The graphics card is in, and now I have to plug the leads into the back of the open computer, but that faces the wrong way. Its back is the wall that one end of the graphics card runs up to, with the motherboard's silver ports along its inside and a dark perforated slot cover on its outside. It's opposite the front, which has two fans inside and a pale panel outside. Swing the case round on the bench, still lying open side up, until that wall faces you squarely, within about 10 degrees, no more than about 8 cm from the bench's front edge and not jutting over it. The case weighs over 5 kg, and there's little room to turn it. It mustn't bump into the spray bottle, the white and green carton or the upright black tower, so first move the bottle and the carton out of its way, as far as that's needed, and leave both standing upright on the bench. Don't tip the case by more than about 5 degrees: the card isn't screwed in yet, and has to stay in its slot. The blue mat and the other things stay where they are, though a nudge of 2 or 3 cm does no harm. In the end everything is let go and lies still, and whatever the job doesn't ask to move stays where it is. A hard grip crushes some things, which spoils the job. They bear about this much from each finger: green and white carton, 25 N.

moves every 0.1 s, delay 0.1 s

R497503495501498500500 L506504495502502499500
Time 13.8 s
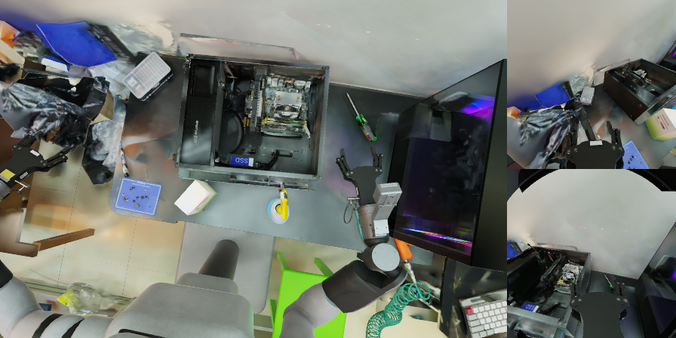C586 R569685275492527596600500509071e534712156 L377683280540559571586503449071e362688163

R494507490501496500500 L512509491503503497500
R489516478501492501500 L525520480505506494500
R484521469502488501500 L537526471508509493500e532509453
R485528463502488501500 L542531466508509491500e537503445
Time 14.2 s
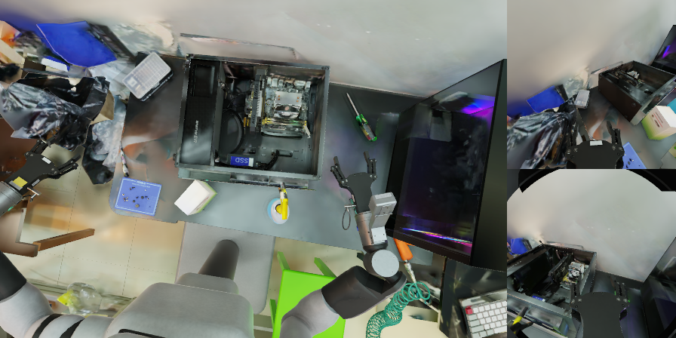C586 R563689267479523595598499522071e532711148 L387688273550548572581504441071e371692154

R484529462501488502500 L541535463507508492500
R483529461501489502500e500485453 L542533462507506491500
R483527461502489502500e505481452 L543530462507505490500
R481531460499488501500 L543529462506504491500e536478456
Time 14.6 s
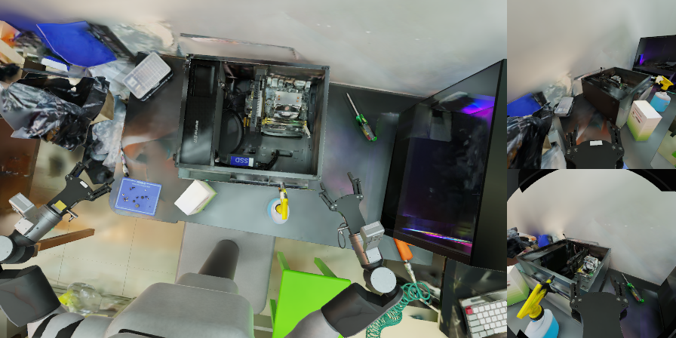C586 R555698252462517591592499539071e530707133 L404700259562532571574503433071e388691135

R481529461500488501500 L543528462506503492500e528470459
R481525462501489502500e503481469 L544529458504503492500
R481525462501489503500e507478468 L544527459504501492500
R477527462500488502500 L543524460504500492500e526469474
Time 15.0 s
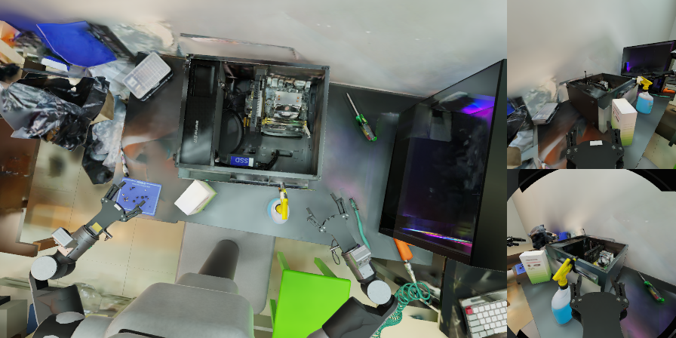C586 R546707237446513583584499555071e530700121 L422710243568519571572504431071e403682121

R476526463501489502500 L543523459503499492500e517466477
R478521468501492502500e504482479 L539522460501499494500
R480518472501493503500e510479478 L534517466501498495500
R485515478499494502500 L522511477501498496500e500483492
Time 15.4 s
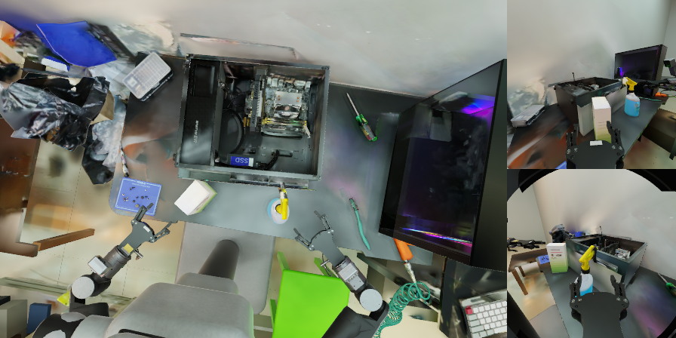C586 R537715224435509575576499565071e531694114 L437718228568509573573502432071e410672114

R491510487499496501500 L513507486500499497500e484486494
R495503495e510491493 L508505491
R498501498e510492494 L503502496
R499502498
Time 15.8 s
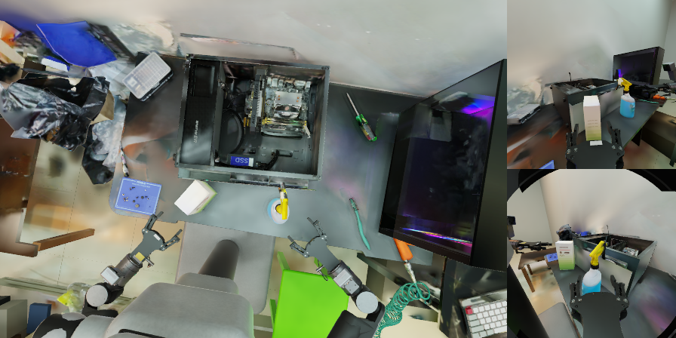C586 R535717220432509573573500568071e534691110 L441719225567507574574500432071e410669112

hold
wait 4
R497500503 L504501503
R494501506 L508503507500499500500
R489501513e514494499 L515505515500498499500e492509505
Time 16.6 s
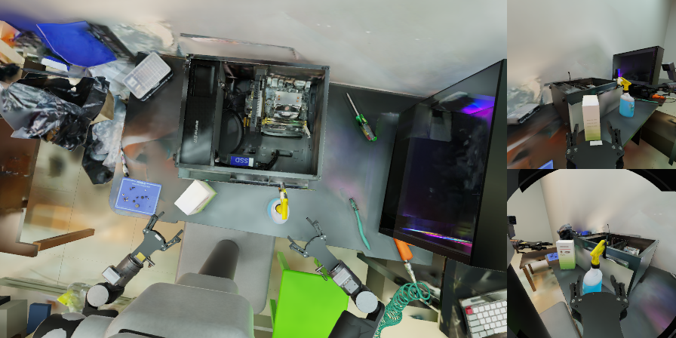C586 R534718222433509574574500567071e536690110 L443721227566508574575500433071e409670113

R485501519e519493499 L520506521500497499500e489514507
R480502518500498500494 L523506520
R480501518500499500494 L520505521
R483500518500500500490e512500505 L518505522e490519512
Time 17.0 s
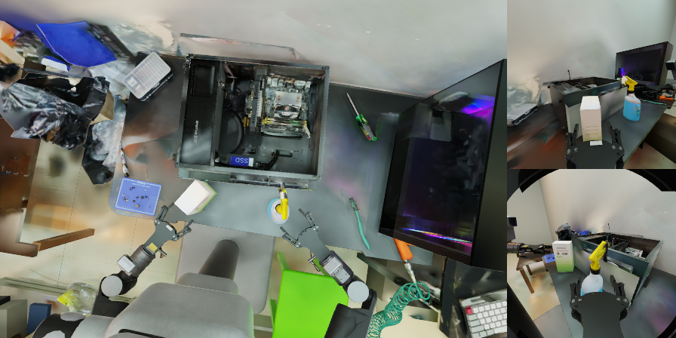C586 R528719229433509573574500568065e540690111 L450723234566508575575500434071e408675116

R484499517501500500493e514499505 L517504522e483519514
R484501512500498500493 L518504516
R487500512 L515503515
R492499509501500500488 L509502512500500500494e483510511
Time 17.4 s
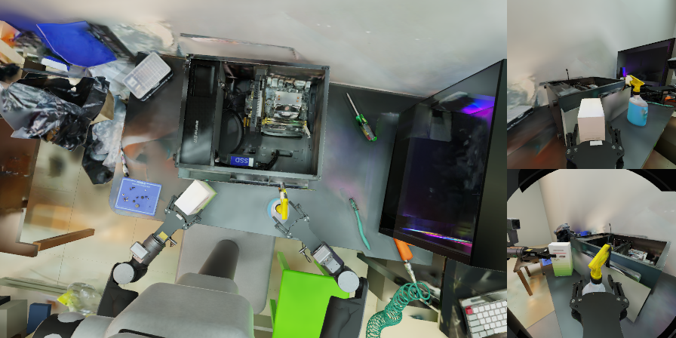C586 R522720235432509573573501568056e543691113 L456725241566508575575500434071e404682121

R495499506501500500488 L505501508500499500494e474507510
R497499503500500500488e504499500 L505501501500501500488
R499499501500500500488e504498499 L503500500500501500488
R499499499500500500488 L501500501500500500488
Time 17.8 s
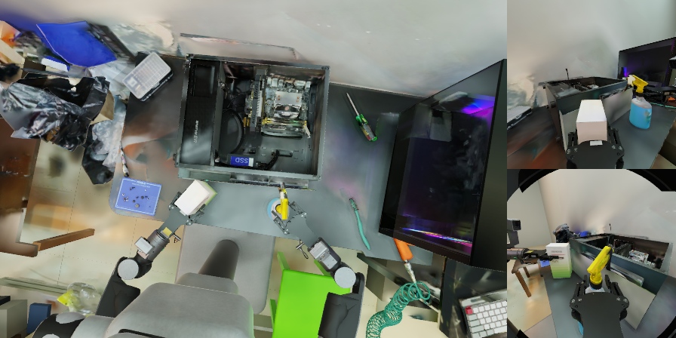C586 R521719236433509573574500568038e543691114 L457726243565508576576500435057e399684123

R499499499500500500488 L500500501500500500492
R499495499500500500490 L500495500500500500493e485498503
R499490498500500500492 L500491499500500500494e481495502
R500484497501500500494 L502485495501501500494
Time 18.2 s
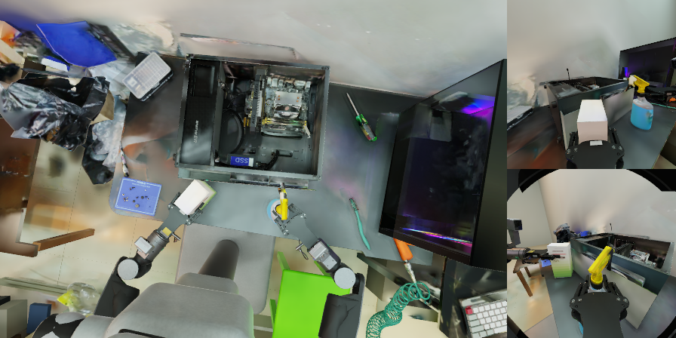C586 R520718235432509573573501568033e544690113 L457723242565508576576500435055e396682123

R500481496501500500494 L500483494500501500504
R500485497501500499504 L500487496
R500490498 L499492498
R501494499 L499496499e493498501
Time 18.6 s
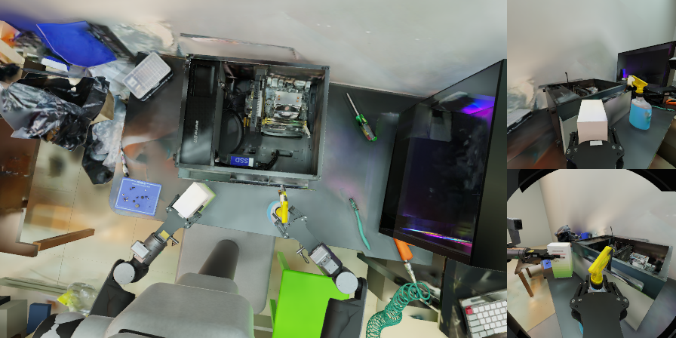C586 R520714234432509573573500568033e544688111 L457719241565508575576500435055e393680122

R501496500 Le493499502
R501496501
R501496501
R501496501
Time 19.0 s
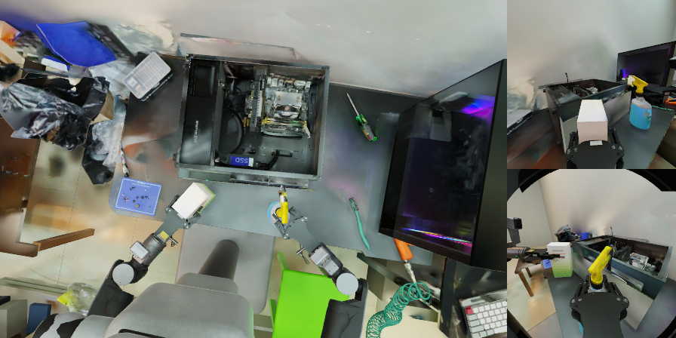C586 R520713234432509573573500568033e544688111 L457719241565508575576500434055e392679122

R500498501
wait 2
R506499499500501500500 L493500500500499500500
R512499497 L486500500500498500500
R524501494500504500500 L471500500501497500500
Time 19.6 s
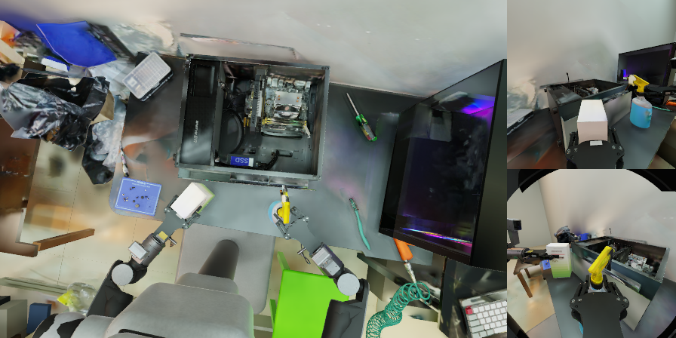C586 R522712234433508574574500567033e544687111 L455719241564508576577499436055e391678122

R534503491500506500500 L460500500501496500500
R540504490499507500500 L453504500500495502500
R541504491499508500500 L452503501500495502500
R542503492499508500500e507490495 L452502508500494501500
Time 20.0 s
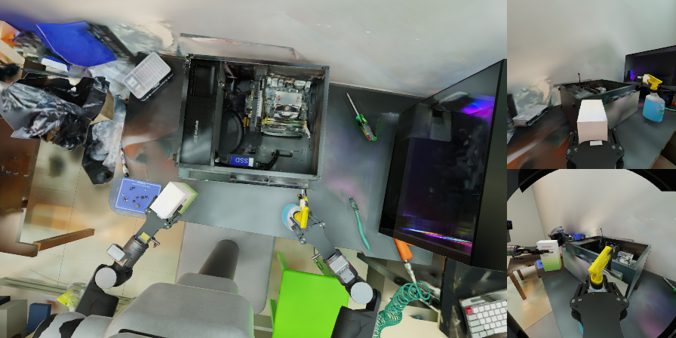C586 R537712231440508580580500560033e544685109 L437718241558506581581499441055e386674121

R542503493499508500500e509490496 L454502515500494501500
R543504494498508499500 L460501525500494502500
R543504495499509499500 L465501533500493502500
R542503496499509500500 L472499541501493501500
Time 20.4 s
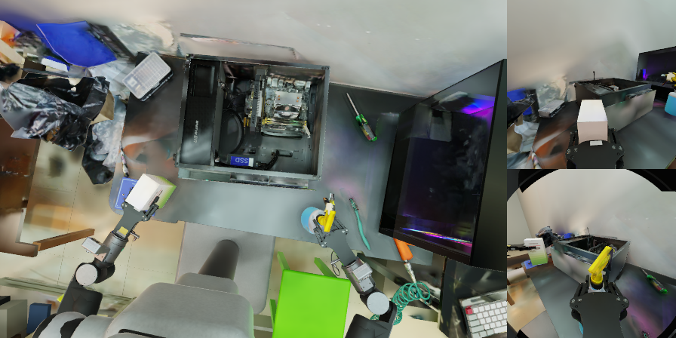C586 R554712229450508586586500550033e546683108 L420719250550508586586499450055e382675125

R542502496499509500500 L477498545501494501500
R542503497500509499500 L481497547502494500500
R542504498500509500500 L482497547502494500500e502531527
R529510499500507500500e508499503 L486505538501496500500
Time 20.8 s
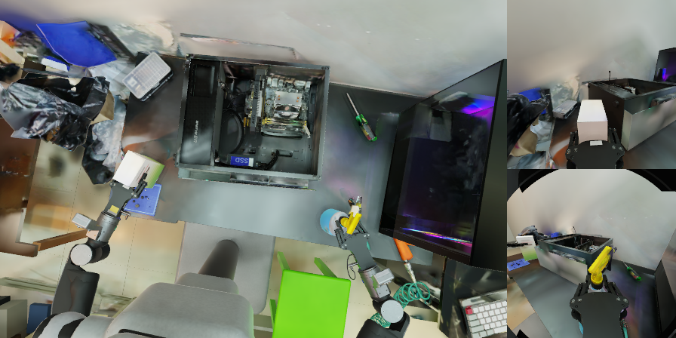C586 R571713228461508592592500539033e548683109 L412720268542509590591499458055e381685133

R517516499500504500500e508499503 L488510529502496500500
R506517498 L494514515
R502513499 L498511506
R500508500 L499507502
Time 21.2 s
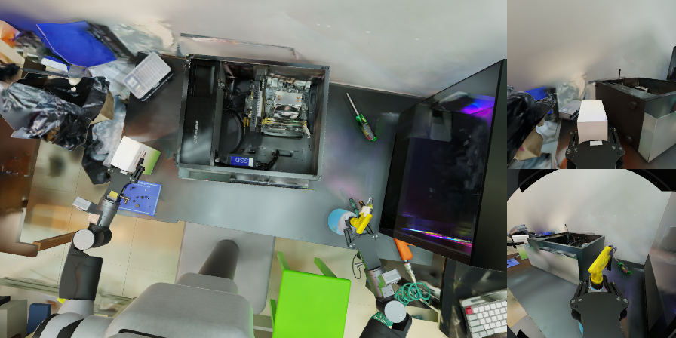C586 R576718227465508593594500535033e550684110 L409725275539507592592500461055e382691139

R500507500 L500504501
R500504500
R499503499e503496499
R499502499e503496498
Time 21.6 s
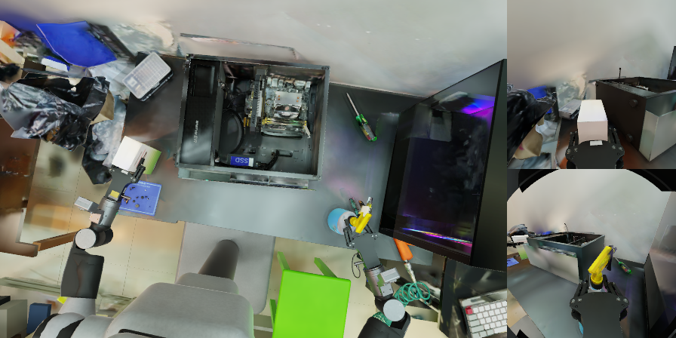C586 R576719228465508593594500535033e550684111 L409726275539507592592500461055e382692140

R500503499
R500502499
hold
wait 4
R500502500499500500530 L500501500499500500516
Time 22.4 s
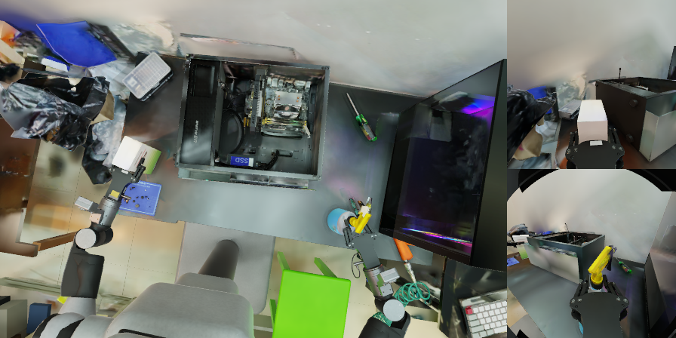C586 R575719227465508593593500535033e551683110 L409726276539507592592500461055e382692140

R500502500499500500530 L500501500499500500516
R502500494500500500520 L499495499500500500511
R503497489 L498490497
R509489479 L496481494
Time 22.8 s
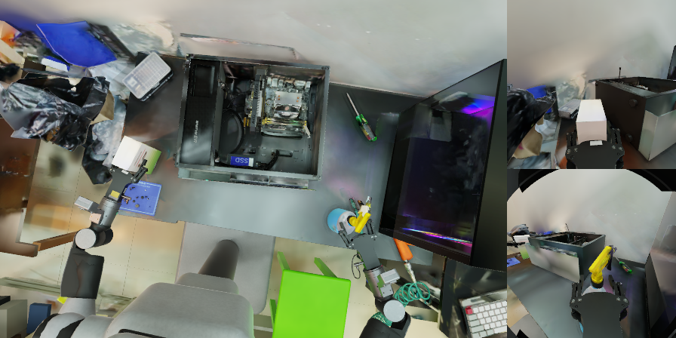C586 R576719226464508593593500536062e550681109 L409725275539507592592499461070e382691138

R512482472e500477483 L496475492
R508466470505503490500e488474477 L495471491
R501454470511504481500 L495470490
R486454488514503475500 L498464489501504501500
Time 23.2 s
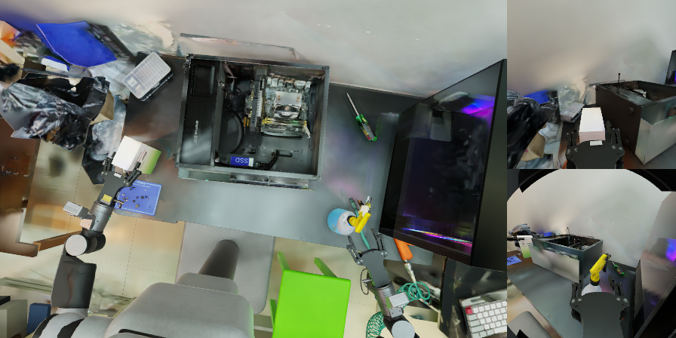C586 R578703214468503595593479531062e545676103 L407712271540507591592499460070e378684134

R474459506515500470500 L501460489501507501500
R463466529513494470500 L512465494501516504500
R459475543509491471500 L524473499500523506500
R460480554506488473496 L531483505498525508500e464495534
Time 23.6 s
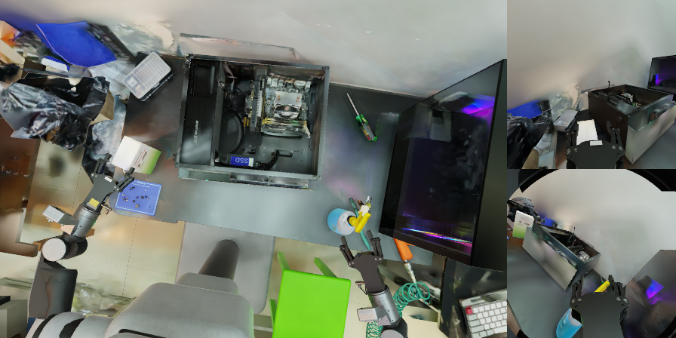C586 R563693226461505592571438534061e543681106 L414701269561511578579503438070e369679139

R463486559504486475500 L536490508496525510500
R469491563502484476495 L539494509495523511494
R473494565500484476500 L542496509494523513494
R480498567498484475500 L544499507492523514492
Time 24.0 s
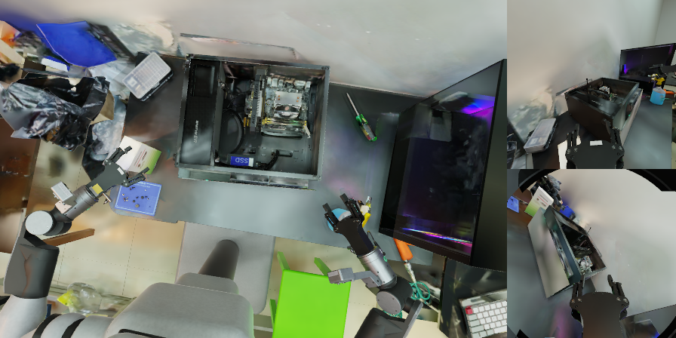C586 R552692248448520583541421545056e558686121 L428700271579527556556506418065e356675156

R483500568497483475500 L544500507493522515495
R489501569496483474500 L545501505493520516493
R492501566496484474500 L545501504492519518495
R500498542498491482500e524479556 L526498503497512511500e502495546
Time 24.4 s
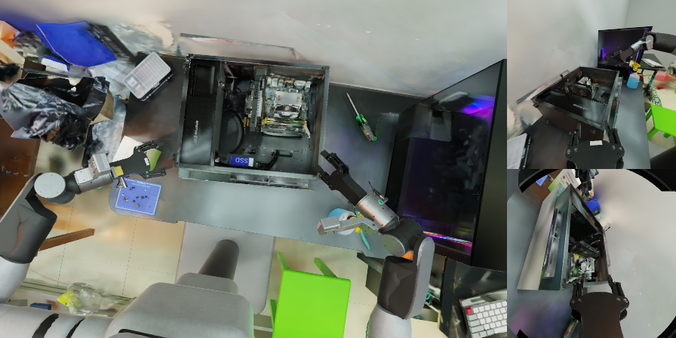C586 R545695274441545567500417556056e580680149 L445703272582550528530503405057e348668183

R503497539499492482500e507493556 L529497503497512513500e516516547
R501499533499493486500 L522497503497508508500
R499494548499490482500 L532491503498511509500
R504501555497486473495 L536499499496514517494
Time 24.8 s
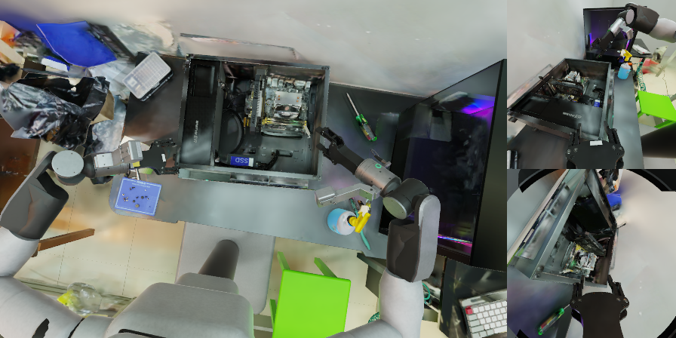C586 R547699288447563557472424558056e583675174 L454705273575565513516500401057e354670203

R502495562498484470495 L545492497497516519494
R505492557498485469495e477464579 L539491495499516520491
R506495550497485470500e475457567 L534492492501516520494
R512498543497485468500 L527494490503514522493
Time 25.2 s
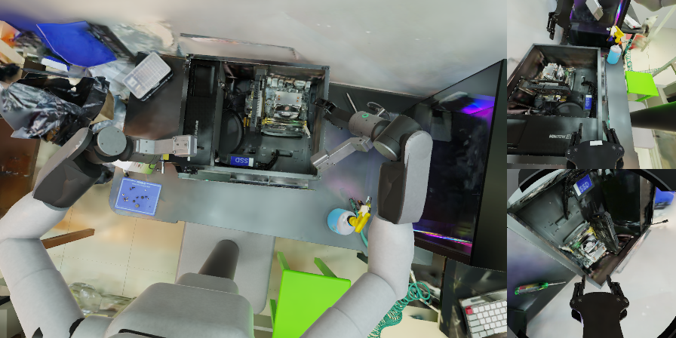C586 R552702311474587541425455548050e571665207 L470705269549587494492497400046e370665229

R511500540496485469500 L523493487504512523500e537450548
R508500532496486473500 L517493488505510521500e534447538
R505499526496489476500e466467532 L510494492507507520500
R504499517497493484500e478473519 L506495494505504514500
